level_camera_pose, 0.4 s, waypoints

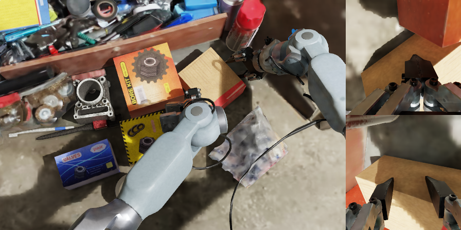R 165 1273 449, -50 85 16, 57 46 -68, 42. L 60 1280 365, 1 88 47, -21 -46 87, 0. Camera 1333, 0 97 24, 100 0 0
R541818362450585516557546432042 L515820341501588547479454587000

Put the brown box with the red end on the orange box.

R539817360449585515557546432042 L518817342502587548480453586000
